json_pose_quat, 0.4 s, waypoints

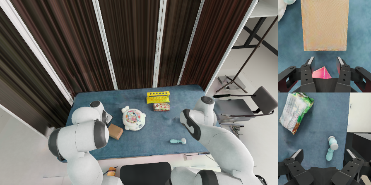R 345 -360 219, 0 0 -100, -100 -2 0, 85. L 471 310 75, 0 0 -100, -87 49 0, 45. Camera -84 22 1152, 64 -1 -76, -6 -100 -3
{"right": {"position": [0.345, -0.360, 0.219], "rotation": [0.001, -0.714, 0.700, -0.001], "gripper": 0.085}, "left": {"position": [0.471, 0.310, 0.075], "rotation": [0.002, 0.506, -0.862, 0.001], "gripper": 0.045}}

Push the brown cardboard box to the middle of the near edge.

{"right": {"position": [0.345, -0.360, 0.220]}, "left": {"position": [0.467, 0.300, 0.047], "rotation": [0.002, 0.506, -0.862, 0.002]}}
